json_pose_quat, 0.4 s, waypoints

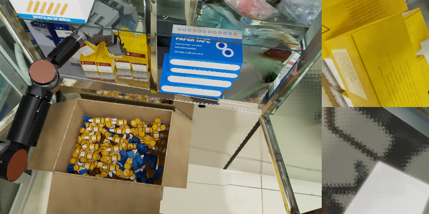R 271 -493 280, 93 -2 -37, -37 -1 -93, 141, tips -101 -34 150, -163 -199 128, -134 -218 125, -105 -236 123. L 667 158 184, 14 -11 -98, 99 2 14, 74, tips -103 55 141, -118 145 144, -90 160 142, -59 170 138. Camera 63 -25 866, 48 4 -88, 9 -100 0
{"right": {"position": [0.271, -0.493, 0.280], "rotation": [0.388, -0.583, 0.588, -0.405], "gripper": 0.141, "thumb": [-0.101, -0.034, 0.150], "index": [-0.163, -0.199, 0.128], "middle": [-0.134, -0.218, 0.125], "ring": [-0.105, -0.236, 0.123]}, "left": {"position": [0.667, 0.158, 0.184], "rotation": [0.089, 0.700, 0.709, 0.010], "gripper": 0.074, "thumb": [-0.103, 0.055, 0.141], "index": [-0.118, 0.145, 0.144], "middle": [-0.090, 0.160, 0.142], "ring": [-0.059, 0.170, 0.138]}}

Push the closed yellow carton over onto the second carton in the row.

{"right": {"gripper": 0.142, "index": [-0.162, -0.199, 0.128], "middle": [-0.135, -0.219, 0.125]}, "left": {"position": [0.630, 0.153, 0.184], "rotation": [0.090, 0.709, 0.699, 0.008], "gripper": 0.076, "index": [-0.118, 0.144, 0.144], "middle": [-0.089, 0.160, 0.142]}}
